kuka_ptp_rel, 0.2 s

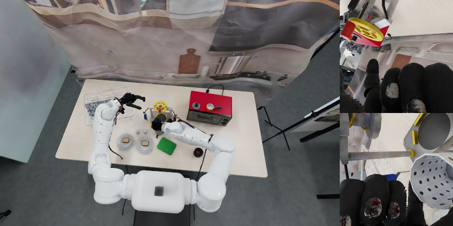R joints -28 -62 -3 -90 -104 -15 1, 481 66 126, 49 -14 -86, -25 -97 1, 62, tips -30 -110 198, -22 -201 197, -4 -127 90, 6 -125 86, 10 -126 69. L joints 64 -59 -88 -85 21 -29 -42, 529 186 302, -21 -79 -57, 97 -25 -1, 44, tips -36 131 191, -29 181 186, -11 134 94, -1 132 79, 10 126 67. Camera -47 -36 1305, 46 2 -89, 7 -100 1

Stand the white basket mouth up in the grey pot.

R: PTP_REL {A1 -0.22, A2 -0.06, A3 -0.13, A4 0.21, A5 -0.23, A6 0.30, A7 -0.09}
R: GRIP(19.5)
L: GRIP(42.0)
